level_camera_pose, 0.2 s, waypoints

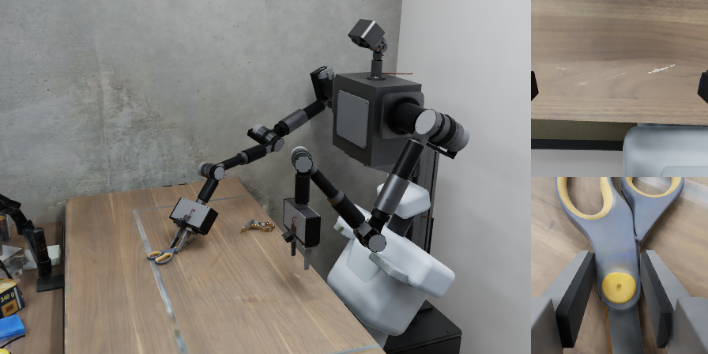R -299 822 1576, -46 70 -55, -77 0 64, 22. L 100 754 1373, -1 100 0, -37 0 93, 82. Camera 840, 0 34 94, 100 0 0
R425706644454570445423500564022 L525688593499600500463500593082

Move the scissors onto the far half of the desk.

R425706644454570446424500565049
